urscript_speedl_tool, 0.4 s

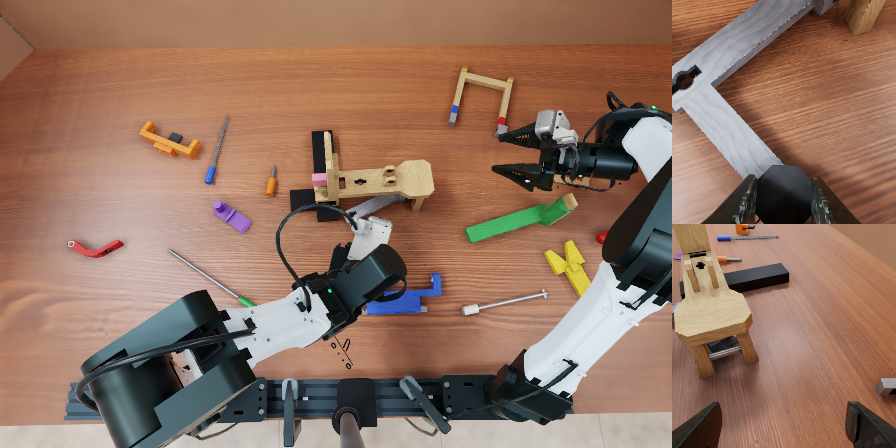R 297 665 351, -89 36 29, 31 0 95, 63. L 62 751 192, 28 74 61, 94 -7 -34, 27. Camera 787, 0 95 31, 100 0 0

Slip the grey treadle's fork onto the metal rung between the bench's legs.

speedl(in_tool([0.000, 0.000, 0.000, 0.00, 0.00, 0.00]), a=5) # right
rq_move(84) # right
speedl(in_tool([0.004, 0.000, 0.000, 0.00, 0.00, 0.00]), a=5) # left
rq_move(211) # left
